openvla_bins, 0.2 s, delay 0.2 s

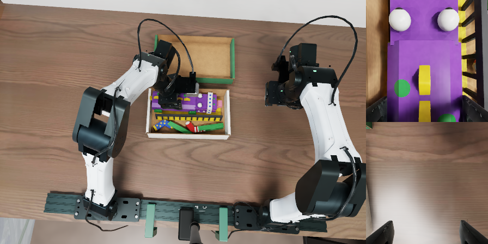R 289 -74 840, -1 7 100, 100 4 0, 56. L -12 -77 936, 42 34 84, -4 93 -36, 62. Camera 925, 1 -31 -95

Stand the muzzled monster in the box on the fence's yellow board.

128 128 128 128 128 128 158 128 130 133 128 128 128 59
